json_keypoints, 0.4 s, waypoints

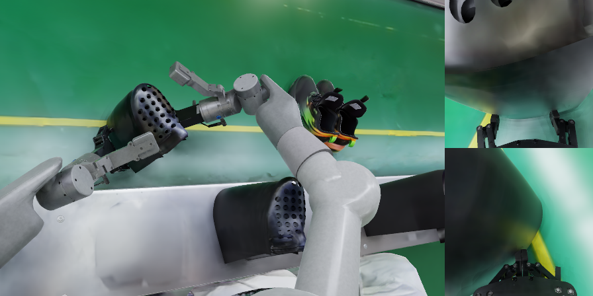R 493 -178 4, -8 70 -71, 87 -30 -39, 0. L 447 -87 8, 50 -60 -62, -86 -46 -24, 70. Camera 157 203 926, 26 -51 -82, -16 -86 49
{"right": {"points": [503.2, -261.6, 89.9, 484.7, -175.0, 8.3, 502.1, -181.0, 0.4]}, "left": {"points": [387.1, -14.2, 82.9, 408.1, -107.4, -2.7, 485.5, -65.9, 18.9]}}

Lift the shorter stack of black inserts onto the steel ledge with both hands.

{"right": {"points": [499.8, -254.0, 108.6, 479.1, -166.3, 28.7, 496.5, -171.9, 20.5]}, "left": {"points": [387.9, -18.9, 107.6, 409.1, -114.1, 24.4, 486.6, -73.2, 46.4]}}
